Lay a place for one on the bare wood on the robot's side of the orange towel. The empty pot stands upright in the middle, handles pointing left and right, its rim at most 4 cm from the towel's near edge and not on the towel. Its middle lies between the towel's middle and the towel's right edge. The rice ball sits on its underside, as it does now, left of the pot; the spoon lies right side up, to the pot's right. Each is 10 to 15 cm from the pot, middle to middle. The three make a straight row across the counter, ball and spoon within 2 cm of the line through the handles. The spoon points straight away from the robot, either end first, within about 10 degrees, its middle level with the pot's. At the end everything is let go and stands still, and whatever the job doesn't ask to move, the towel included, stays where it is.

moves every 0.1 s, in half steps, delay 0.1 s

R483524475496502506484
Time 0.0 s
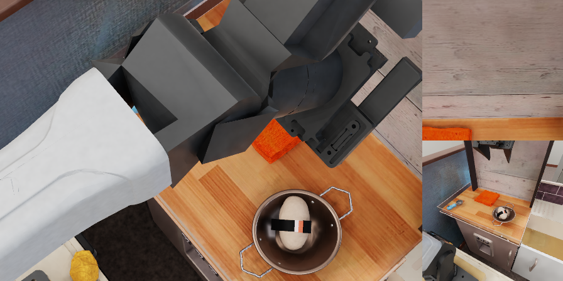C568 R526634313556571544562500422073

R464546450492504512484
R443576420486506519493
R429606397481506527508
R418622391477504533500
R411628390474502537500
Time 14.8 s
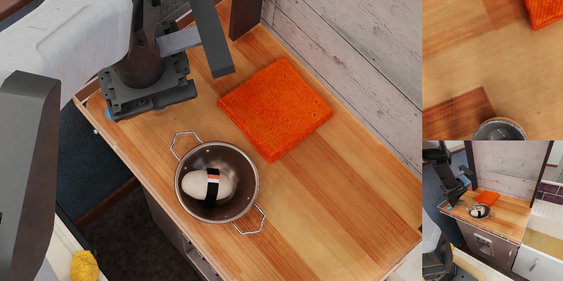C568 R471686336509598516527513405042

R500524494
R500518496
R500518496
R500518496
R500518496
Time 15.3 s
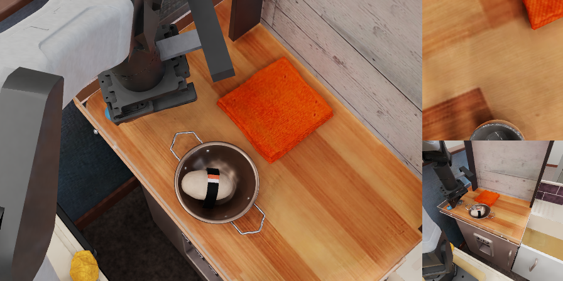C568 R471687336509598516527513404042

R500514496
R501508497
hold
hold
hold
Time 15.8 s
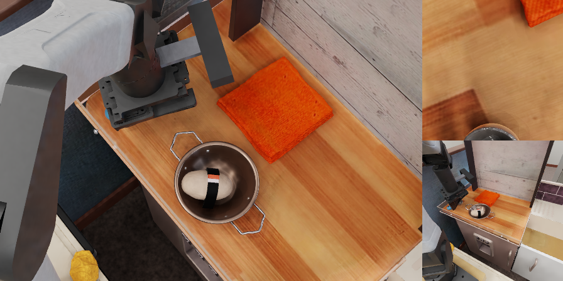C568 R471689335509598516527513405042

hold
R501500497498500501493
R501500497498500501493
R499500498498500501485
R499500498498500501485
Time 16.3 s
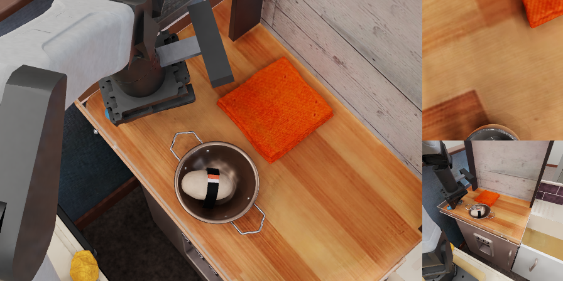C568 R471689336510598516527513405030

R499500498498500501485
R499500498498500501489
R499500498498500501493
R499498498498500501490
R499500498498500501493
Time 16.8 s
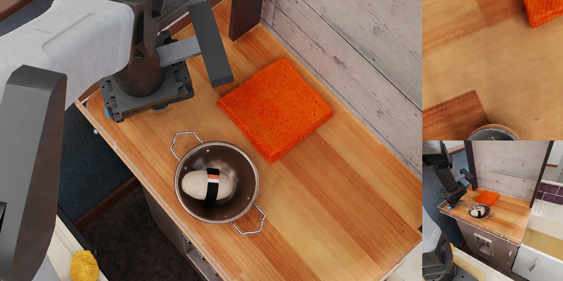C568 R471689336510598516527513405017

R499498498498500501493
hold
hold
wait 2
R504458483496500500490
R511418469494498500490
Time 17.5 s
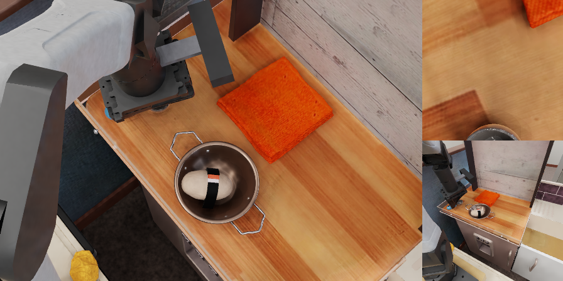C568 R471689335509599515527512404017

R544412438498488501490
R580416417508478499490
R603442390511470500490
R600474371504460500490
R584494363502450504490
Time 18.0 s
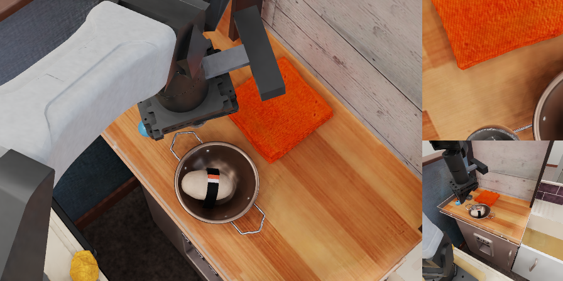C568 R488677319509599514530511405017

R579496367502444504490
R584492374507442501490
R590490382511442500490
R599498394512444493490
R610506406514444488490
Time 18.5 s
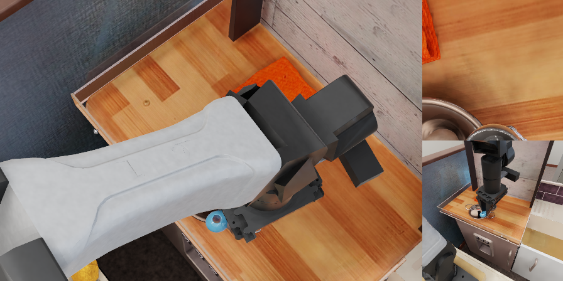C568 R506677291500599514547512413017

R590526441514454486490
R566542466512466486490
R542544496512474486490
R532544508511482485490
R516540508509488490490
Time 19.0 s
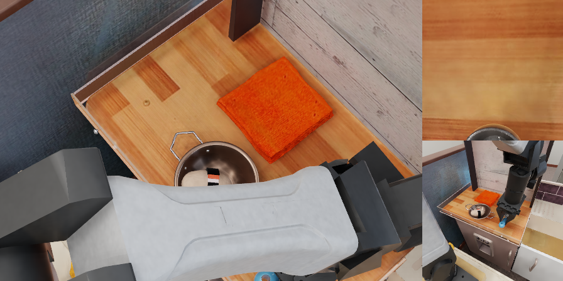C568 R516683282498599516561514422017

R507536506506494493490
R509524505506496493490
R511516506508498492490
R514510507507498491490
R514508507507498491490
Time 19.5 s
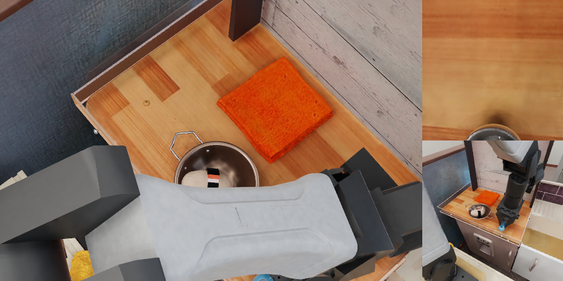C568 R516688282497599516563515423017

R511508506506498493490
R511508506506498493490
R509506505506498493490
R508504503504498494490
R505500502
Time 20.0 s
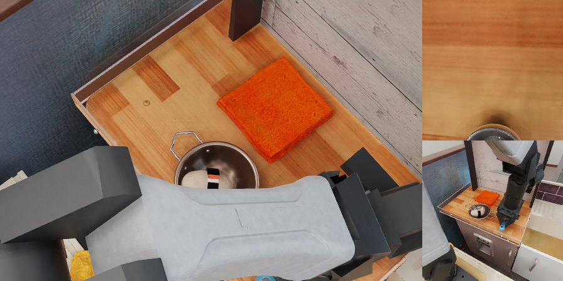C568 R517689282499598518564515424017

R505498502
R505498502
R504498500
R503496501
hold
